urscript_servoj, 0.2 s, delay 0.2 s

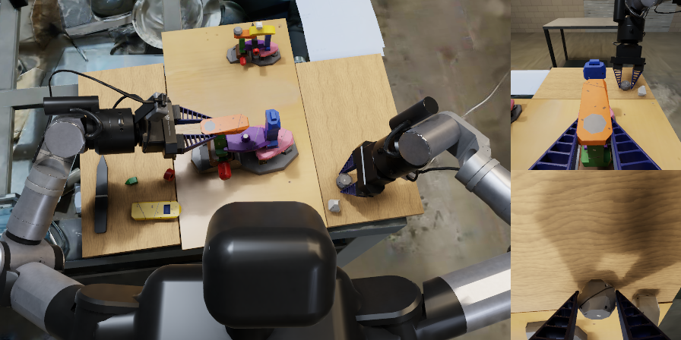R joints -53 -88 50 -111 -109 65 32, 325 -229 17, 0 35 -94, -100 0 0, 42. L joints -31 54 -5 -105 119 64 145, 393 70 184, 15 -96 -22, -99 -15 0, 34. Camera -9 -1 1063, 33 -2 -94, -2 -100 1
servoj([-0.9301, -1.5440, 0.8694, -1.9386, -1.9102, 1.1321, 0.5593]) # right
rq_move(151) # right
servoj([-0.5473, 0.9431, -0.0897, -1.8293, 2.0814, 1.1209, 2.5248]) # left
rq_move(171) # left

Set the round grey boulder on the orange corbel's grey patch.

servoj([-0.9303, -1.5428, 0.8694, -1.9348, -1.9124, 1.1335, 0.5563]) # right
rq_move(182) # right
servoj([-0.5441, 0.9435, -0.0894, -1.8291, 2.0809, 1.1209, 2.5239]) # left
rq_move(196) # left
